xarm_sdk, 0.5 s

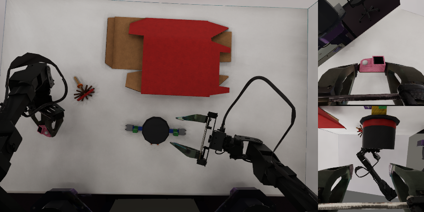R 269 -71 172, 24 94 -26, -97 24 -4, 65. L 273 357 63, -83 12 -54, 41 80 -44, 53. Camera 298 -4 854, 7 -1 -100, -1 -100 1
right.set_servo_cartesian([269.3, -71.2, 172.2, -170.1, 75.0, -94.1])
right.set_gripper_position(850)
left.set_servo_cartesian([273.3, 357.3, 62.8, -140.9, -45.4, 122.9])
left.set_gripper_position(695)

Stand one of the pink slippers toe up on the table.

right.set_servo_cartesian([266.2, -64.7, 118.3, -181.4, 81.7, -97.4])
left.set_servo_cartesian([282.0, 383.9, 58.5, -161.6, -61.1, 150.1])
left.set_gripper_position(154)
